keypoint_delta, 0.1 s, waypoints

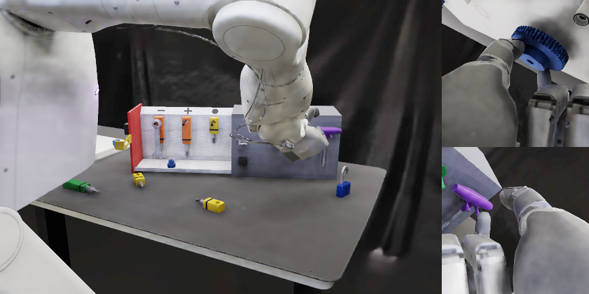R 218 223 924, 31 -16 94, -22 -97 -9, 25, tips -43 -83 196, -39 -112 194, -23 -77 97, -3 -80 91, 15 -86 82. L -524 360 1386, 63 78 0, 0 0 100, 31, tips -43 79 198, -43 119 198, -20 77 100, 0 78 93, 19 82 85. Camera 397, 0 29 96, 100 0 0

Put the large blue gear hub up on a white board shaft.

R500499499500505501498496500t500499500i500501500m500500500l500500500 L499507499500500471501500533i500499500
